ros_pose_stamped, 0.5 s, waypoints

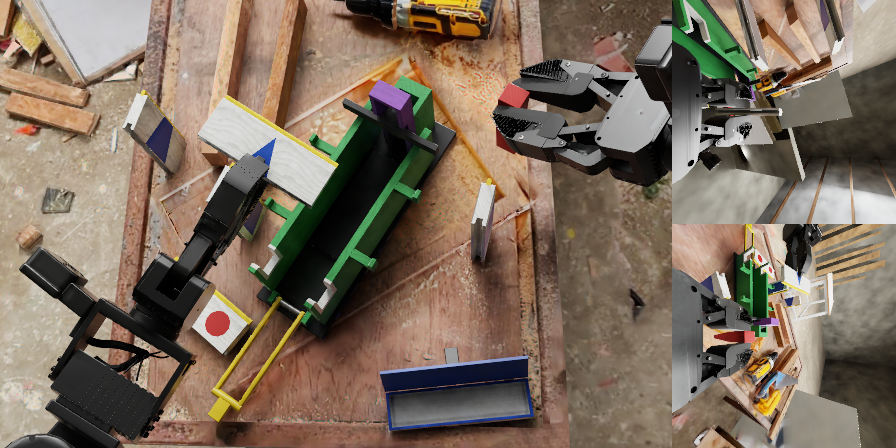R 469 -218 163, 70 57 -42, 63 -77 0, 22. L 471 47 199, 66 -75 0, -21 -19 96, 15. Camera 141 -52 849, 36 5 -93, -29 -94 -17
right_pose: {position: {x: 0.4691, y: -0.2182, z: 0.1635}, orientation: {x: -0.794, y: -0.285, z: -0.506, w: 0.179}}
right_gripper: {position: 0.0218}
left_pose: {position: {x: 0.4711, y: 0.0466, z: 0.1985}, orientation: {x: 0.692, y: 0.152, z: 0.342, w: 0.617}}
left_gripper: {position: 0.0149}

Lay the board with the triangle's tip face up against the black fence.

right_pose: {position: {x: 0.4691, y: -0.2181, z: 0.1634}, orientation: {x: -0.795, y: -0.285, z: -0.506, w: 0.179}}
right_gripper: {position: 0.0057}
left_pose: {position: {x: 0.4777, y: -0.0226, z: 0.1733}, orientation: {x: 0.667, y: 0.237, z: 0.236, w: 0.665}}
left_gripper: {position: 0.0000}
